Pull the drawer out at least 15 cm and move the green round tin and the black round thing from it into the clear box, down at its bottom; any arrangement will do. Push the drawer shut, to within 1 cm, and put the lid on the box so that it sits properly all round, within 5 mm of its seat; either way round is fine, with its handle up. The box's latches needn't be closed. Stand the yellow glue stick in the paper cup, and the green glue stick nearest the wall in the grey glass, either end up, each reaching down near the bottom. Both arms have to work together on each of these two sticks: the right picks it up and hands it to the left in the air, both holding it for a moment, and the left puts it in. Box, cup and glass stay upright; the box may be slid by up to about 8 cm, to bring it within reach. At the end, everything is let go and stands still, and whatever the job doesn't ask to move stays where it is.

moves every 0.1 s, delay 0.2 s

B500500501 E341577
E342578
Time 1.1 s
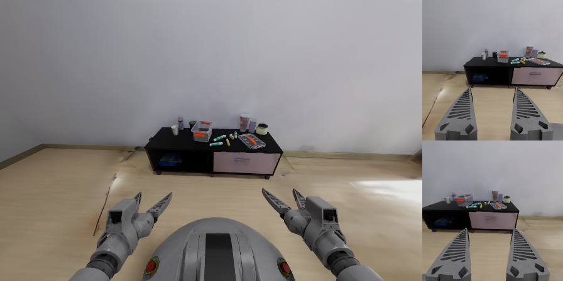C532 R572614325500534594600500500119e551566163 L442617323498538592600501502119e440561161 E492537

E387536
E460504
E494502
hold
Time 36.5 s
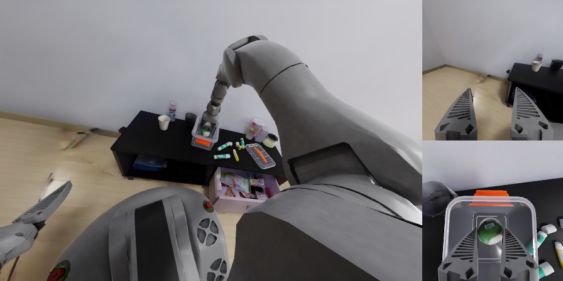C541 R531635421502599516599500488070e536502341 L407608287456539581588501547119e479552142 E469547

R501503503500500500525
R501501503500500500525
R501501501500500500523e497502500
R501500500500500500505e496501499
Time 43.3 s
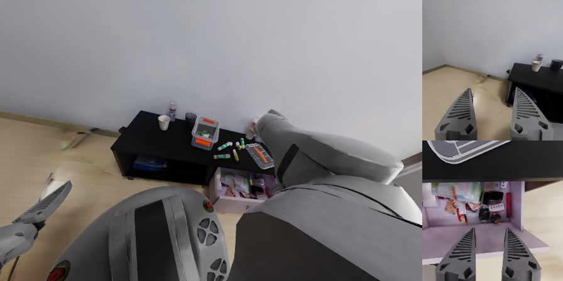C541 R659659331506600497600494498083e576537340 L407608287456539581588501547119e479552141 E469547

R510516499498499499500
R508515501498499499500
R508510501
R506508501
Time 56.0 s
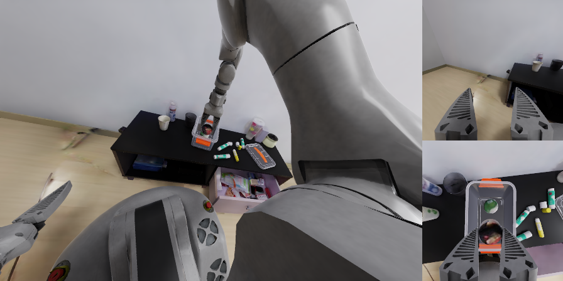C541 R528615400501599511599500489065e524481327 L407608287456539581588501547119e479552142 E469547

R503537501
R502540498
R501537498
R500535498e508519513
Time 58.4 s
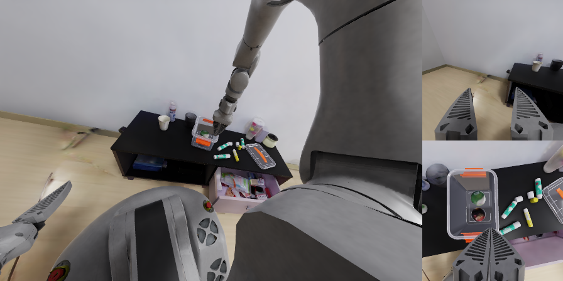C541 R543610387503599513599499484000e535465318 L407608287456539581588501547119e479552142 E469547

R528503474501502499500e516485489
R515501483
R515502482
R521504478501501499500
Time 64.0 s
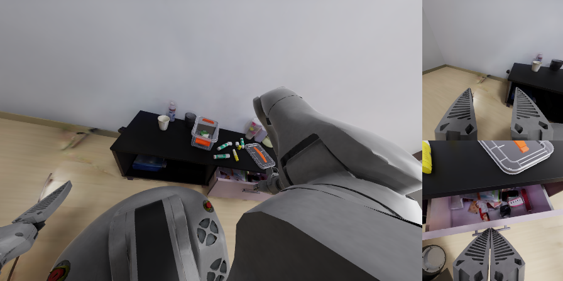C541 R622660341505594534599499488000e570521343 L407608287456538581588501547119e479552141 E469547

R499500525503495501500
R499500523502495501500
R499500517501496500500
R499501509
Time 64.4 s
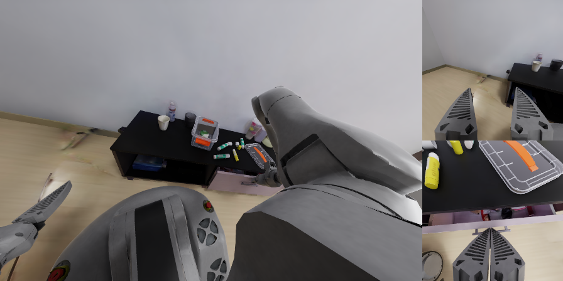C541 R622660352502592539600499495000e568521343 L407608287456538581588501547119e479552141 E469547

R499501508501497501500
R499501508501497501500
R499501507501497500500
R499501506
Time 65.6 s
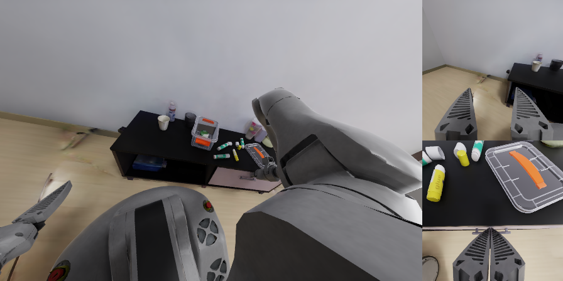C541 R622660360499591542600500502000e569521343 L407608287456538581588501547119e479552141 E469548

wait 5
R500490490
R500479480500499500500
R500461483500496499540
R499449489499494500540
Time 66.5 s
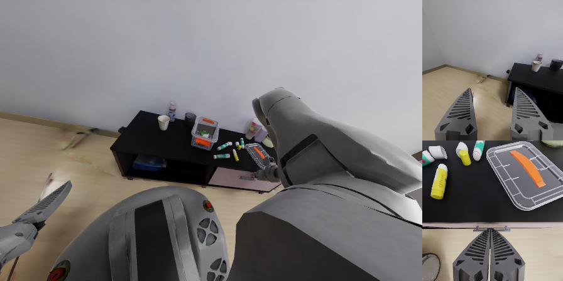C541 R622656356499591541600500503000e569519343 L407608287456538581588501547119e479552141 E469548

R494451508499490500535
R490457522499488500513
R488471532500489500506
R488483537500490500500
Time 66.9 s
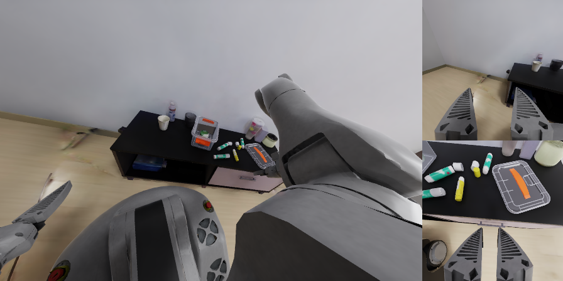C541 R621637356494592538599499516046e564510343 L407608287456538581588501547119e479552141 E469548

R489487537499490500500
R493491526500494500500
R493492526500494500500
R491490531499492500500
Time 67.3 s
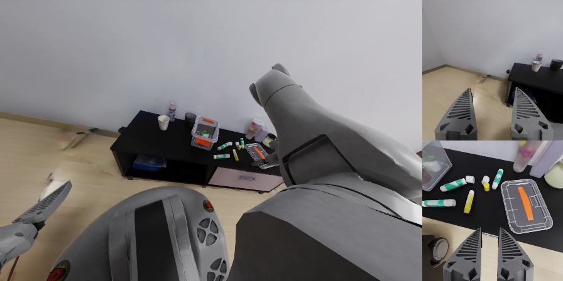C541 R618632368490592537596499528047e557506343 L407608287456538581588501547119e479552141 E469548

R490488537499490500500
R492492526499493500500
R494493523499494500500e493504501
R494493522499494500500
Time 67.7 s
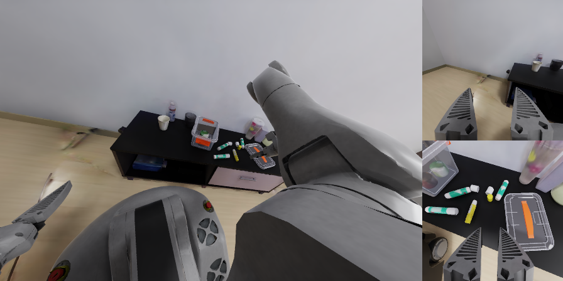C541 R614628380486593534592500539047e554506343 L407608287456538581588501547119e479552141 E469548

R495494523500495499500
R496494519500496499500
R497495515500496500500
R497497511500497500500
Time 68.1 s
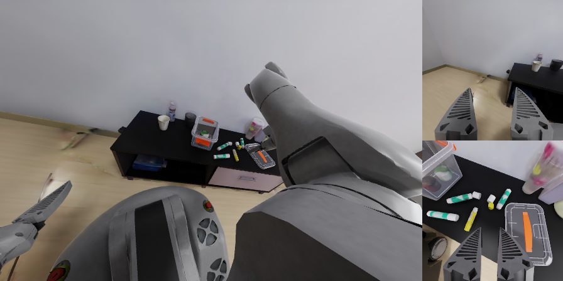C541 R612625388484593532589500546047e553507344 L407608287456538581588501547119e479552141 E469548

R499498508499498500500
R499498507
R499498506500499500500
R499498505
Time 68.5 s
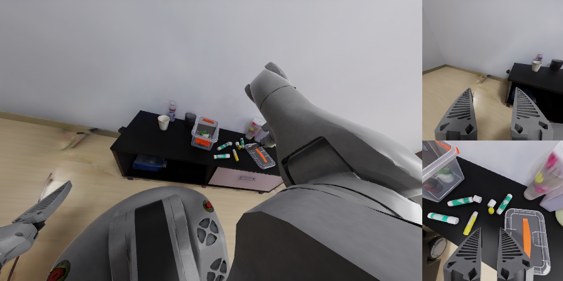C541 R611624392482594531587500550047e553507344 L407608287456538581588501547119e479552141 E469548

R500498505500499500500
R500498505500498500500
R500498504
R500499502
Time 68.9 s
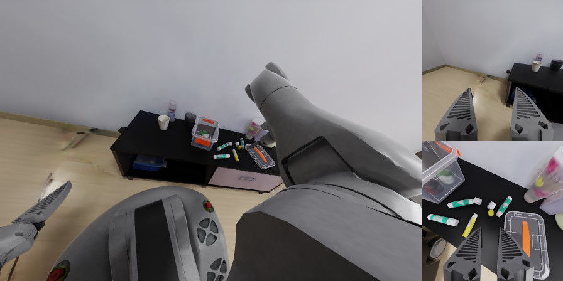C541 R610624394482593530586500552047e553507344 L407608287456538581588501547119e479552141 E469548

hold
hold
hold
B504497497
B507493493
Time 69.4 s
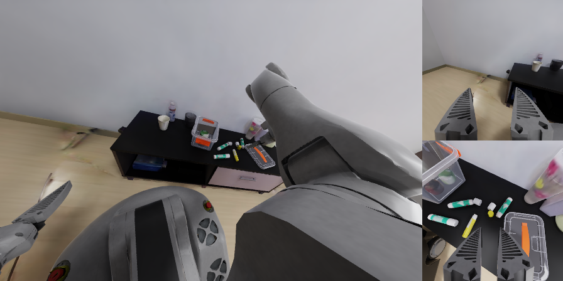C541 R610624395481593530585500552047e554507344 L407608287456538581588501547119e479552142 E469548

B509489491
B511485490
B512483489
B512482489
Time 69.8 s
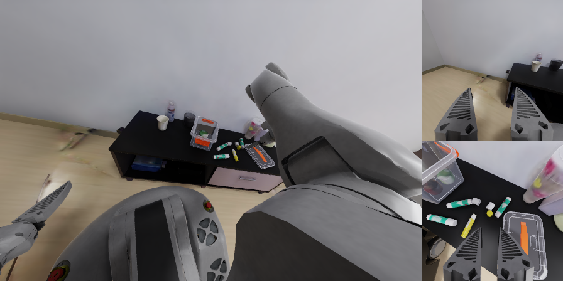C541 R605621395482594530586500552047e549505344 L402606288456538581588501547119e474550142 E469548

B512481489
B512481489
B511481489
B511481489
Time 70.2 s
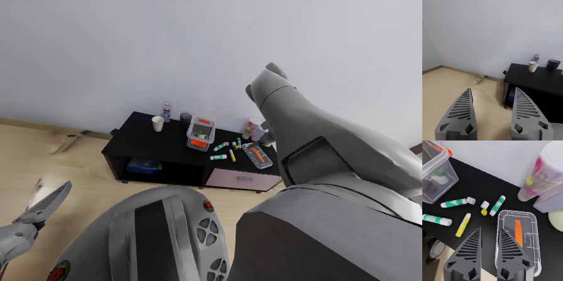C541 R611625394482594530585500552047e555508343 L408610287456538581588501547119e480554141 E469548

B511482489
B512482489
B512482488
B512482488
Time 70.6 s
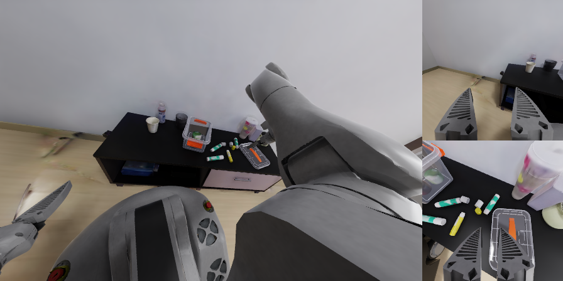C541 R615628398481594530585500553047e559511346 L413612289456538581588501547119e486556144 E469548

B512481488
B512481489
B512481489
B512481489
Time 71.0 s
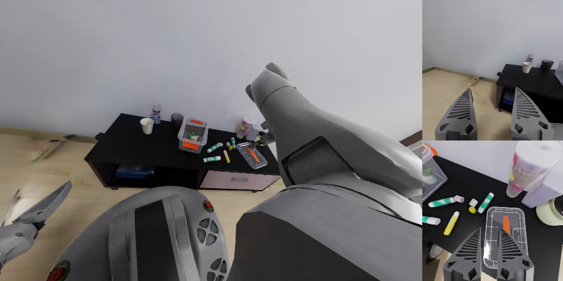C541 R607620395482594530585500552047e550503344 L404605287456538581588501547119e476548142 E469548

B512481489
B511482489
B511482489
B511482489
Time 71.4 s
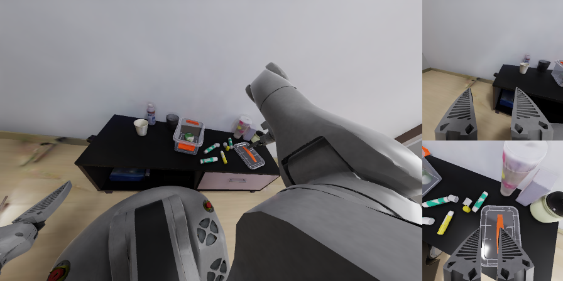C541 R608628392482594530585500552047e552511341 L405612285456538581588501547119e477556139 E469548

B512482489
B509485492
B507489495
B504493498
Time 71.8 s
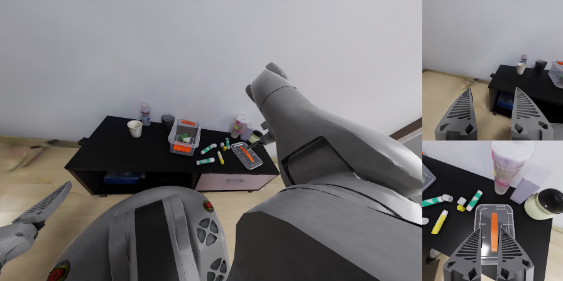C541 R613626393482594530586500551047e555509342 L409611287457538582589501546119e480555140 E469548

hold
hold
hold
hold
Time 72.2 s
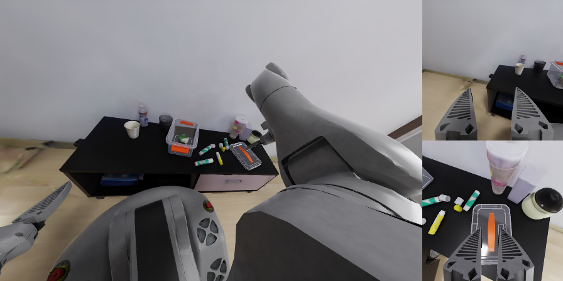C541 R610625394481594530585500552047e554509343 L408610286456538581588501547119e480553140 E469548

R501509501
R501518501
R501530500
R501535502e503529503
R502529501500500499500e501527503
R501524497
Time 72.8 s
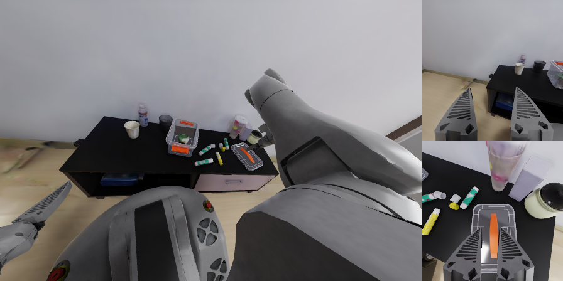C541 R611634395482593531585500552047e555514343 L408610286456538581588501547119e480553140 E469548

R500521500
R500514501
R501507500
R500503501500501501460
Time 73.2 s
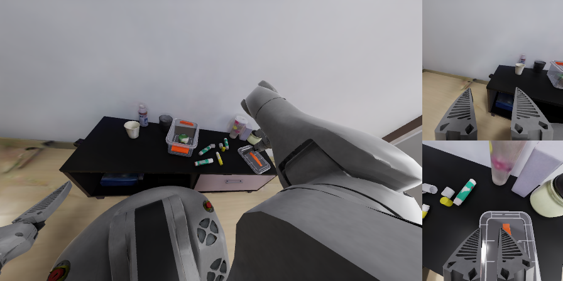C541 R611642394482594529585500553047e556520344 L408610286456538581588501547119e480553140 E469548

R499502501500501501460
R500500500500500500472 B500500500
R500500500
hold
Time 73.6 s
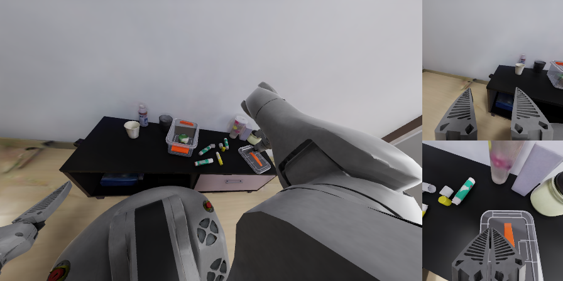C541 R611642394482594529585500552000e556521344 L408610286456538581588501547119e480553140 E469548

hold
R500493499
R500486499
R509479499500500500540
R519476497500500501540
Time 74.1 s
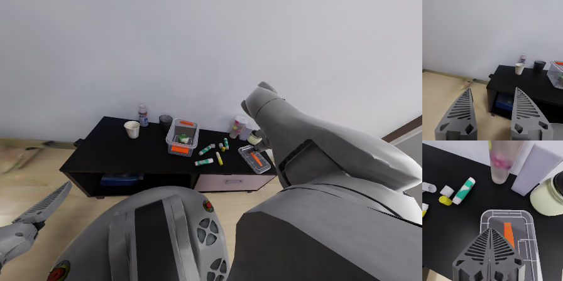C541 R612640394483594529585500552000e557519344 L408610286456538581588501547119e480553140 E469548

R524482496501501501535
R523490496501501500513
R519494496501500500506
R515495498
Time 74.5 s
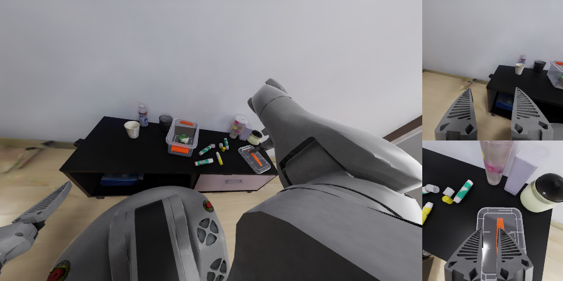C541 R620634392483594529586500552046e562516343 L408610286456538581588501547119e480553140 E469548

R512495499
R509495499
R504497500
R504498500
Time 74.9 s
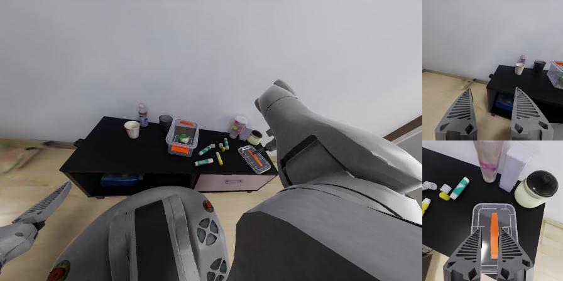C541 R625632390483594529586500552047e567515342 L408610286456538581588501547119e480553140 E469548

R504497500
R505497500
R505497500
R505497500
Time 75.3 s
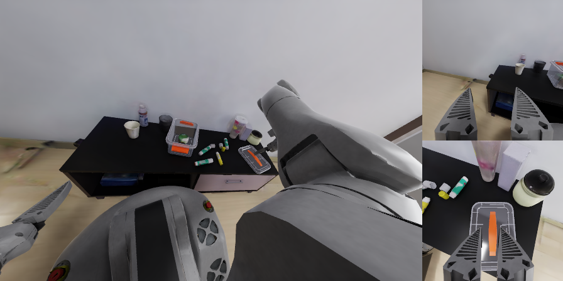C541 R627632390483594529586500552047e569515342 L408610286456538581588501547119e480553140 E469548

R504497500500501501500
R502498500
hold
hold
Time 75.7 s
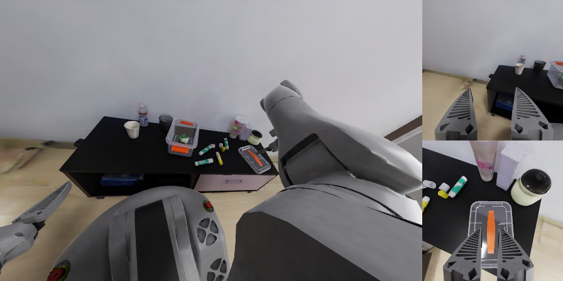C541 R629631390482594529586500551047e571514341 L408610286456538581588501547119e480553140 E469548

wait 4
R499515501
R499530502
R501531500
R503524500e499527501
